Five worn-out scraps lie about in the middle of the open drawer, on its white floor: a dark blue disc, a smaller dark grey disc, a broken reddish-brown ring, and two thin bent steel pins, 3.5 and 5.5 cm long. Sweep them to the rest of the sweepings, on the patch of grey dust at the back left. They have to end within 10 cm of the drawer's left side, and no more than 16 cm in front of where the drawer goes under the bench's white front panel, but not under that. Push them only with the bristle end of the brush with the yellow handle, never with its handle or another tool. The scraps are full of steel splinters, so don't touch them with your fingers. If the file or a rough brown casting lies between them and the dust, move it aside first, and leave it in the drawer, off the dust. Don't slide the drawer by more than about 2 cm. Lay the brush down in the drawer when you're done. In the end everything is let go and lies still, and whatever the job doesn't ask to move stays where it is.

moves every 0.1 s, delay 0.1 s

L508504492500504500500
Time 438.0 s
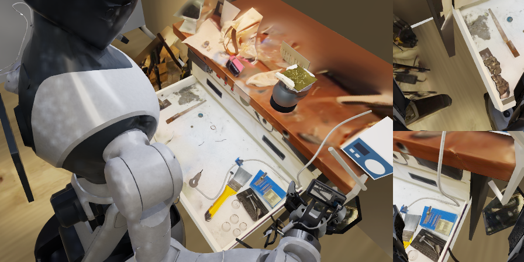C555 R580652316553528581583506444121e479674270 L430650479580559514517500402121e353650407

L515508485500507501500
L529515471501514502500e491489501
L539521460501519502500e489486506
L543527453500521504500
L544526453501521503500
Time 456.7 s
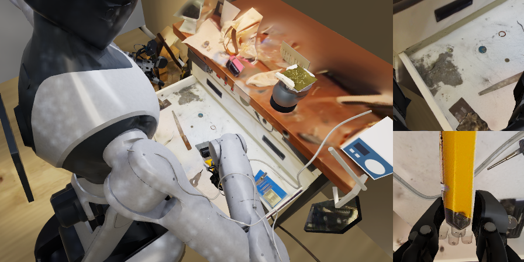C555 R521728346501600495595500532032e533643273 L469686457594533495493503400120e365599457

R485501539
R485499540
R483500540
R483500540e506503543
R483502540502499501490e506498542
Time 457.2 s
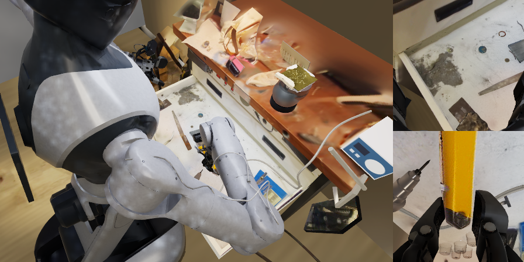C555 R513729365501600495595501532032e535648291 L469686457594533495493503400120e365599457

R486503541502498500490
R485506539503499501490
R483507539504499502490
R483507538503499501490e497497536
R482505538502500501490e497493540
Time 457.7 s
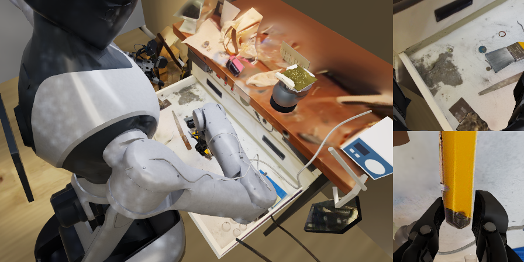C555 R506732384499600500594501533032e534650309 L469686457594533495493503400120e365599457

R486501539
R485500539
R482499539
R482498538e487490542
R484498535e488487539
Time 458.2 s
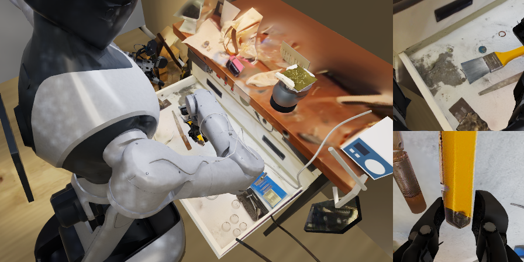C555 R498733402498600501595502532032e529648327 L469686457594533495493503400120e365599457

R489497532
R490498525500499499490
R490499520
R494497509e497489514
R497495501499499500490e504486508
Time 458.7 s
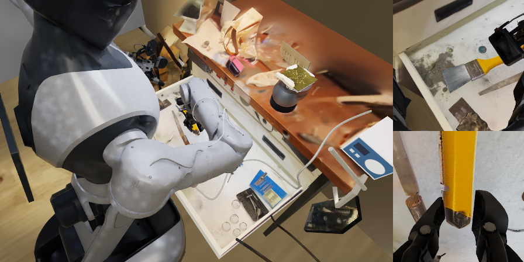C555 R494732413498600501595501533032e525644338 L469686457594533495493503400120e365599457

R508489487
R510484477498499499490
R524484465496499498490
R533484461497498498490e530476471
R545488458497497498490e531472466
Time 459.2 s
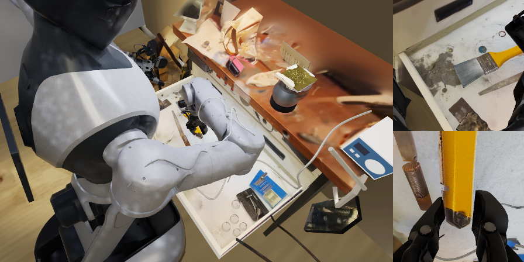C555 R501726400500600496594501535032e533637331 L469686457594533495493503400120e365599457

R555490458496496497490
R557491458495497497490
R554492459495497497490
R541494469497498498490
R529495478498499499490e509480484
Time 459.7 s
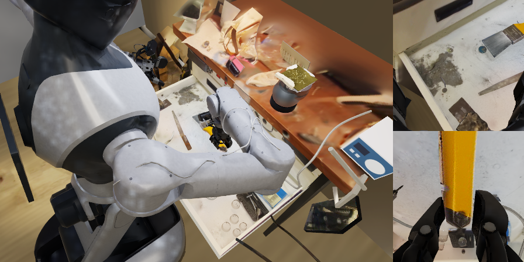C555 R527722380505599489591500541032e543628316 L469686457594533495493503400120e365599457

R513497489e505484495
R507498497
hold
hold
hold
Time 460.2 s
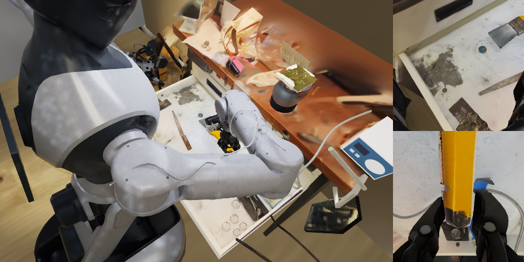C555 R531721377505599489591500542032e545624312 L469686457594533495493503400120e365599457

R499503500501499500490
R499506501502499501490
R498513500503500502490
R499518499504500503490e500502496
R498517499503500502490e500501499
R500512500
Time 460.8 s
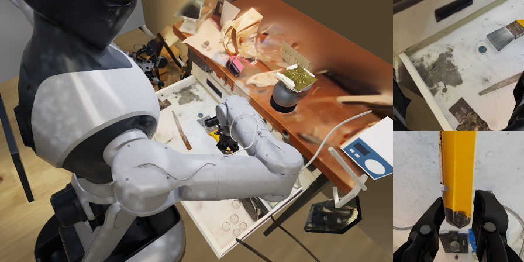C555 R530727378502600495590501543032e545625312 L469686457594533495493503400120e365599457

R497509505
R493508508
R488508514501501501490
R484508519503502502490
R479507525502503502490
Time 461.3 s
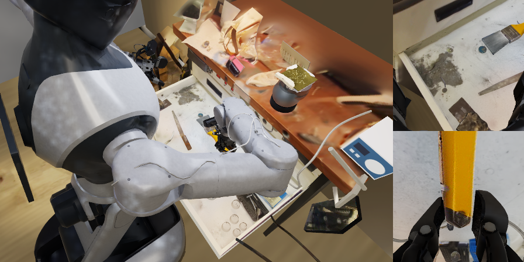C555 R526731384501600497591500541032e543627317 L469686457594533495493503400120e365599457

R477506529501503501490
R475503533501503500490
R474502533500503500490
R474501535499502500490
R474500535499503500490
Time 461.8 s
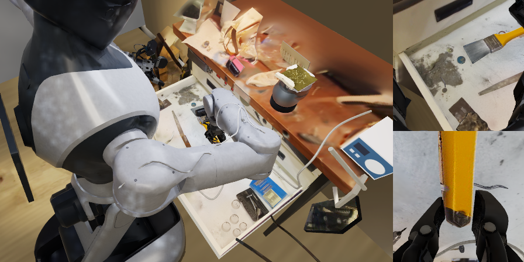C555 R516732400501600497594500535032e536632330 L469686457594533495493503400120e365599457

R475500535500503500490
R476500535500503500490
R478500532
R479500530499502501490
R483501523
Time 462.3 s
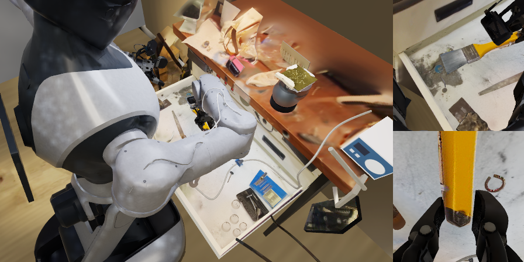C555 R506732417501600497595500530032e526634345 L469686457594533495493503400120e365599457

R486501518500502500490
R492499507
R497496499499500500490
R504490484498500500490
R510485474498500499490
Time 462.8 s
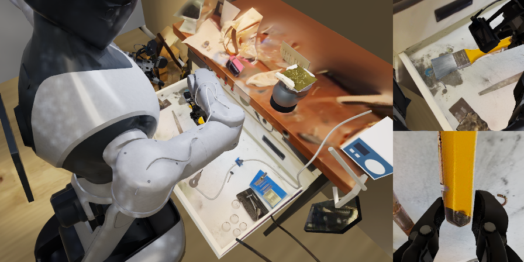C555 R503730419501600495596501529032e523633347 L469686457594533495493503400120e365599457

R521485462497499499490
R529485454497498499490e536479466
R539489448497497498490e536477460
R546492446497496497490
R546493445497496498490
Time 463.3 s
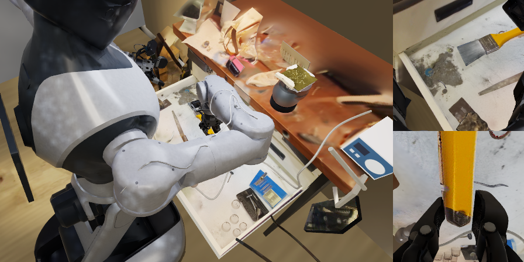C555 R517724395503599490594500534032e537626331 L469686457594533495493503400120e365599457

R545493445497495498490
R546493445497495498490
R545494445496496498490
R545493445496497498490
R544493446497496498490
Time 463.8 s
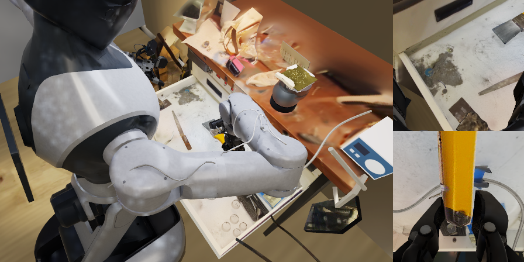C555 R539721367507599485590500544032e546618308 L469686457594533495493503400120e365599457

R544493446497496498490
R543493446497497498490
R533495459498498499490
R522496471499499499490
R510498487
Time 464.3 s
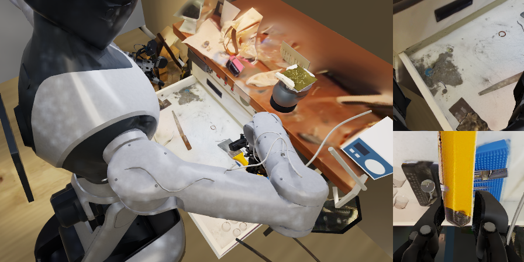C555 R557719345511598481587500550032e547613291 L469686457594533495493503400120e365599457

R503499495
hold
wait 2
R500503501
R500506503
R498510505500500501490
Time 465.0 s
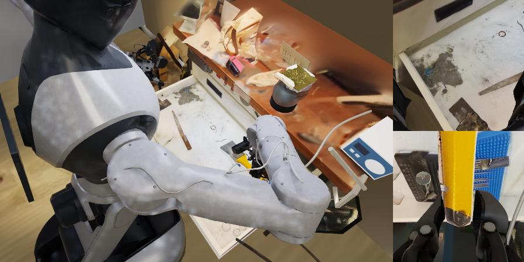C555 R558719344511598482587499550032e547613289 L469686457594533495493503400120e365599457

R497512506
R496510506
R495508507
R492508512501500500490
R489508515502500501490
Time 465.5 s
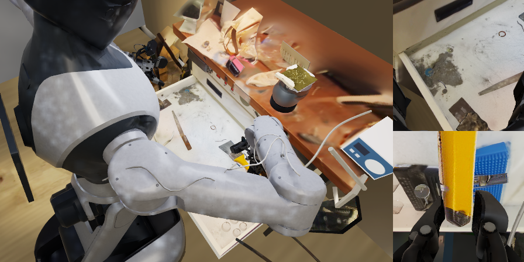C555 R557723348511598482587499549032e547616293 L469686457594533495493503400120e365599457

R485510520503500502490
R482511524503501503490
R478510528503501503490
R477510530503501502490
R476509532503501502490
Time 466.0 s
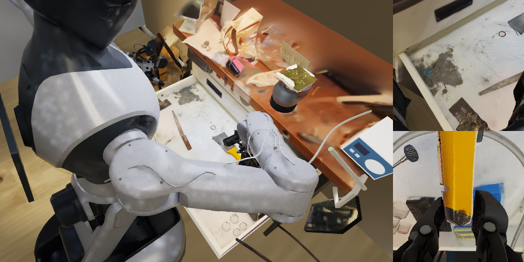C555 R548728360507599488588500547032e547619301 L469686457594533495493503400120e365599457

R475507533503501502490
R475506534502502501490
R475506533501502501490e493517525
R475506533502501501490e492518524
R474507533502502502490
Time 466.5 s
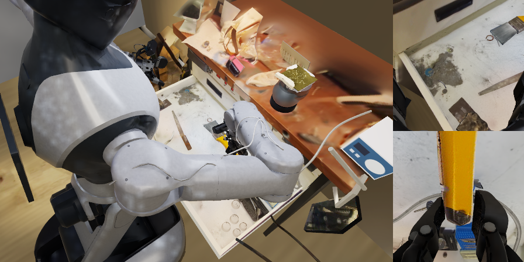C555 R537730377505600491590500544032e544625314 L469686457594533495493503400120e365599457

R474506532501502501490
R474504533501502501490
R473503533500503501490
R475501533500503500490
R474501534500503500490
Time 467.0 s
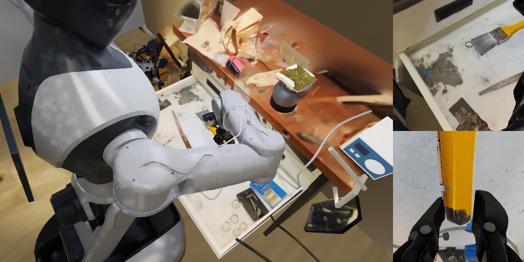C555 R525732393503600492592500539032e538630328 L469686457594533495493503400120e365599457

R473501533499503500490
R474501532499503500490
R474500531500503500490
R478500528500503500490
R480501524500503501490
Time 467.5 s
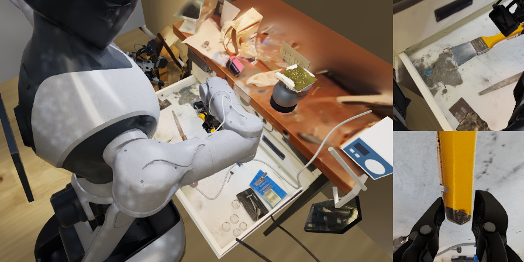C555 R515732409503600492594500534032e529633341 L469686457594533495493503400120e365599457

R484501518
R488500513499502500490
R494498502e497493506
R498497493e507490498
R509496480501497499490
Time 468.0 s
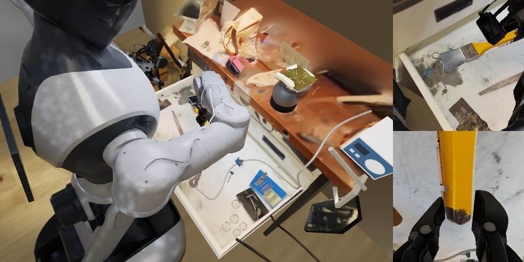C555 R510731413502600491595501531032e526632345 L469686457594533495493503400120e365599457

R513496469502495500490
R516498460502494501490
R517499457502493501490
R513500465501494501490
R509500475501496501490
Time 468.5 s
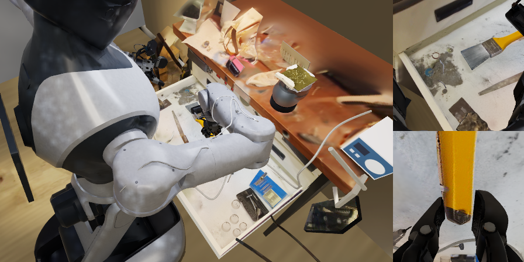C555 R516731396502600495591500542032e537628332 L469686457594533495493503400120e365599457

R505500488
R503500495
hold
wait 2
R500505500501500500490
R500509500502500501490
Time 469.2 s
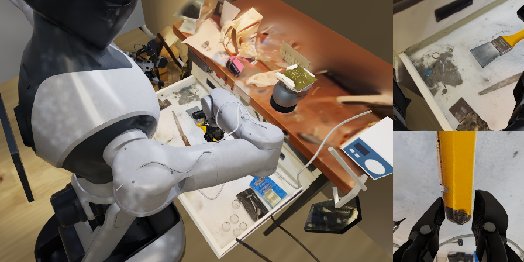C555 R517731393502600497590500544032e540628327 L469686457594533495493503400120e365599457

R499513498502501502490
R500515498
R499512498501500501490
R498508498
R499504498
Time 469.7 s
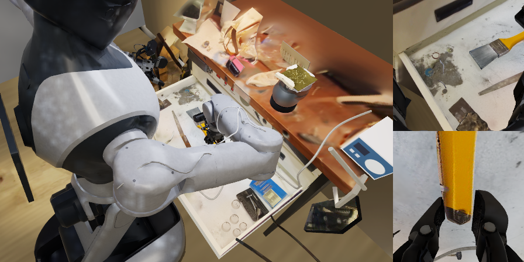C555 R517736393500600500590500543032e539630326 L469686457594533495493503400120e365599457

R499502499
R499502499
R499502499
R499502499
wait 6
R499501499500500500521
R499501499500500500521
R499501499500501500517
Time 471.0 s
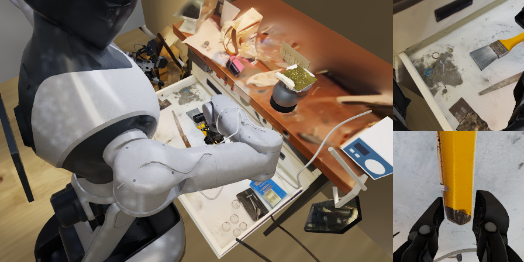C555 R517736393500600500590500544048e539630326 L469686457594533495493503400120e365599457

hold
hold
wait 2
R501494500
R500488500
R502475497501500500517
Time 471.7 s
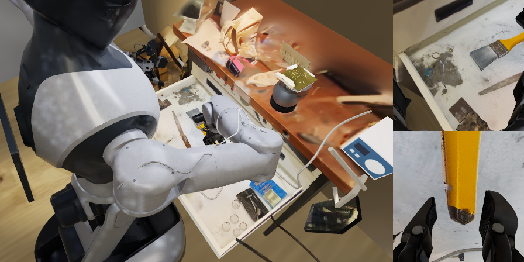C555 R516735392499600500590501543051e541628322 L469686457594533495493503400120e365599457

R503466493502501501517
R506458478506504502533
R507453464510505503525
R508451455511506504533e512484416
R510450454511507504522e501487411
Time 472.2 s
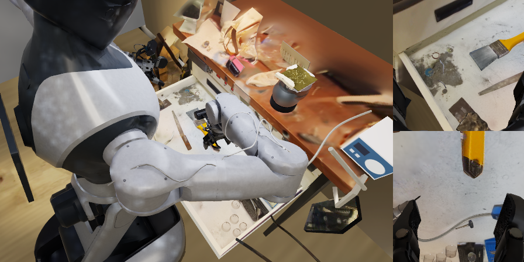C555 R517714380495599511592501538097e546620304 L469686457594533495493503400120e365599457

R507462463509507504512
R506473473507505503500
R504486487503502501500
R503495496
hold
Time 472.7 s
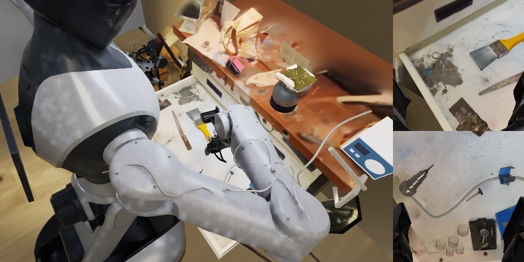C555 R519702370491597521595501532109e545616280 L469686457594533495493503400120e365599457

hold
hold
hold
hold
hold
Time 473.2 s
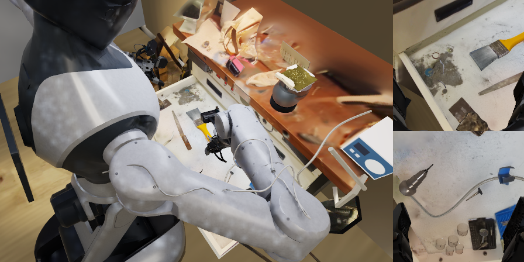C555 R519702370492597521595501532109e545616280 L469686457594533495493503400120e365599457

hold
hold
hold
hold
hold
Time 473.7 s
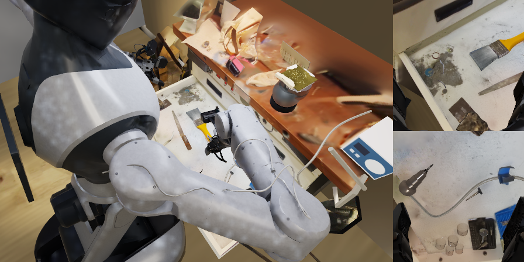C555 R519702370492597521595501532109e545616280 L469686457594533495493503400120e365599457

hold
hold
hold
hold
hold
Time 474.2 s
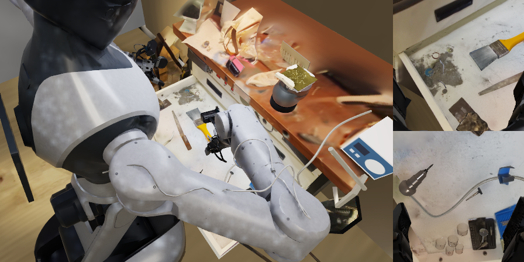C555 R519702370492597521595501532109e545616280 L469686457594533495493503400120e365599457

done
